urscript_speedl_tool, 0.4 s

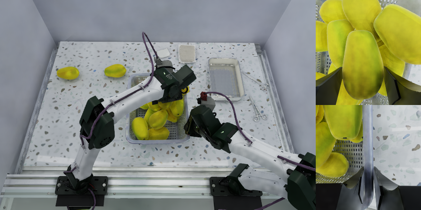R 129 865 380, -26 71 65, 94 33 1, 14. L 32 814 491, -11 81 57, 98 -1 20, 67. Camera 962, 0 87 49, 100 0 0

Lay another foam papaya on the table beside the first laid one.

speedl(in_tool([0.000, 0.000, 0.000, 0.00, 0.00, 0.00]), a=5) # right
rq_move(255) # right
speedl(in_tool([0.068, -0.092, -0.055, 0.13, -0.05, -0.23]), a=5) # left
rq_move(148) # left
